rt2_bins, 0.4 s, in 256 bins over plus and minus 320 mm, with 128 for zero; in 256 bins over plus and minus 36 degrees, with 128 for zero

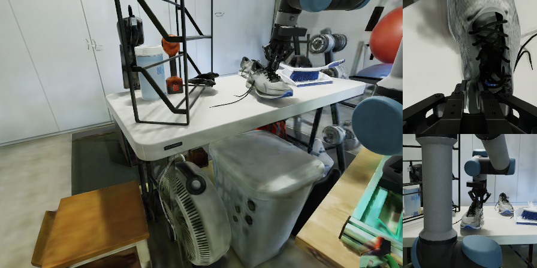R 520 -150 125, 20 -6 -98, 56 83 6, 12. Camera 56 653 253, 68 -58 -44, -66 -75 -3

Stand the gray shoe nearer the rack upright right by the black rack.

0 128 128 123 128 128 128 255
